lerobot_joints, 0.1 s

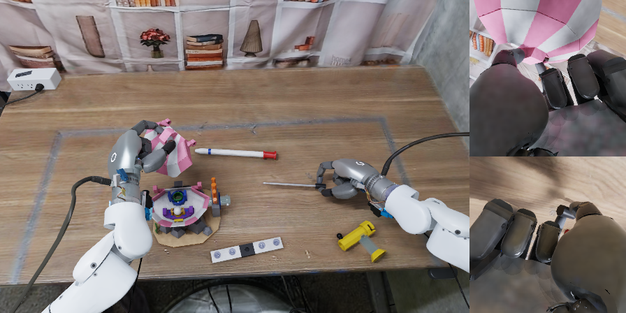R joints -64 -70 -21 -99 -6 7 3, 499 -276 34, 8 45 -89, -99 15 -1, 12, tips -43 -153 230, -43 -173 230, -14 -138 140, 5 -143 133, 21 -150 124. L joints 60 37 30 -136 8 52 34, 547 111 232, 60 -60 -53, 70 71 -1, 18, tips -63 154 218, -63 183 219, -32 150 130, -10 154 129, 2 168 110. Camera 34 -9 875, 57 -4 -82, -7 -100 0
{"right_j1.pos": -64.0, "right_j2.pos": -70.1, "right_j3.pos": -21.3, "right_j4.pos": -99.3, "right_j5.pos": -6.4, "right_j6.pos": 6.8, "right_j7.pos": 2.8, "right_grip.pos": 12, "right_thumb_x.pos": -43.1, "right_thumb_y.pos": -153.5, "right_thumb_z.pos": 229.6, "right_index_x.pos": -43.3, "right_index_y.pos": -173.1, "right_index_z.pos": 229.9, "right_middle_x.pos": -14.1, "right_middle_y.pos": -137.9, "right_middle_z.pos": 139.7, "right_ring_x.pos": 5.0, "right_ring_y.pos": -143.2, "right_ring_z.pos": 132.9, "right_little_x.pos": 20.5, "right_little_y.pos": -149.8, "right_little_z.pos": 123.6, "left_j1.pos": 59.8, "left_j2.pos": 37.1, "left_j3.pos": 30.5, "left_j4.pos": -136.5, "left_j5.pos": 7.5, "left_j6.pos": 51.8, "left_j7.pos": 33.9, "left_grip.pos": 19, "left_thumb_x.pos": -62.8, "left_thumb_y.pos": 154.1, "left_thumb_z.pos": 218.4, "left_index_x.pos": -63.3, "left_index_y.pos": 182.7, "left_index_z.pos": 219.3, "left_middle_x.pos": -32.2, "left_middle_y.pos": 149.6, "left_middle_z.pos": 130.2, "left_ring_x.pos": -9.6, "left_ring_y.pos": 153.8, "left_ring_z.pos": 128.5, "left_little_x.pos": 2.5, "left_little_y.pos": 167.8, "left_little_z.pos": 110.4}

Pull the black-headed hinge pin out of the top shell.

{"right_j1.pos": -63.2, "right_j2.pos": -68.4, "right_j3.pos": -22.8, "right_j4.pos": -96.3, "right_j5.pos": -8.2, "right_j6.pos": 9.5, "right_j7.pos": 1.2, "right_grip.pos": 3, "right_thumb_x.pos": -43.2, "right_thumb_y.pos": -153.3, "right_thumb_z.pos": 229.6, "right_index_x.pos": -43.4, "right_index_y.pos": -173.3, "right_index_z.pos": 229.9, "right_middle_x.pos": -14.1, "right_middle_y.pos": -137.9, "right_middle_z.pos": 139.7, "right_ring_x.pos": 5.0, "right_ring_y.pos": -143.1, "right_ring_z.pos": 133.0, "right_little_x.pos": 20.5, "right_little_y.pos": -149.8, "right_little_z.pos": 123.6, "left_j1.pos": 59.8, "left_j2.pos": 37.1, "left_j3.pos": 30.5, "left_j4.pos": -136.5, "left_j5.pos": 7.5, "left_j6.pos": 51.8, "left_j7.pos": 33.9, "left_grip.pos": 11, "left_thumb_x.pos": -62.9, "left_thumb_y.pos": 153.8, "left_thumb_z.pos": 218.5, "left_index_x.pos": -63.2, "left_index_y.pos": 182.5, "left_index_z.pos": 219.2, "left_middle_x.pos": -32.2, "left_middle_y.pos": 149.7, "left_middle_z.pos": 130.0, "left_ring_x.pos": -9.6, "left_ring_y.pos": 153.8, "left_ring_z.pos": 128.5, "left_little_x.pos": 2.5, "left_little_y.pos": 167.8, "left_little_z.pos": 110.4}
